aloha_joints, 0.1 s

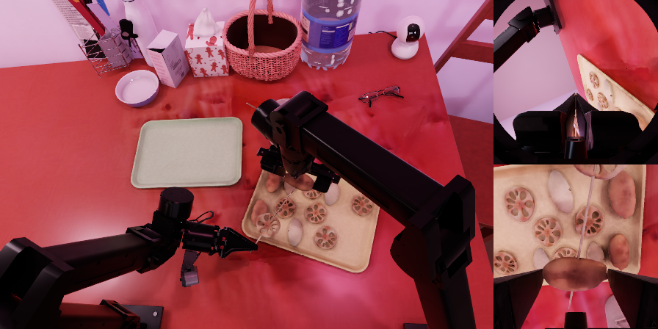R joints 40 125 115 -80 7 66, 327 -39 123, 7 -9 -99, 40 91 -5, 71. L joints -25 85 21 22 63 146, 183 57 97, -6 -95 -31, 31 27 -91, 1. Camera 2 -4 778, 48 11 -87, 7 -99 -9
[-0.430, 1.487, 0.369, 0.380, 1.101, 2.551, 0.01, 0.707, 2.179, 2.002, -1.395, 0.118, 1.145, 0.81]

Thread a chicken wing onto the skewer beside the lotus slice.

[-0.430, 1.487, 0.369, 0.382, 1.101, 2.551, 0.00, 0.818, 2.131, 1.903, -1.344, 0.114, 1.266, 0.76]
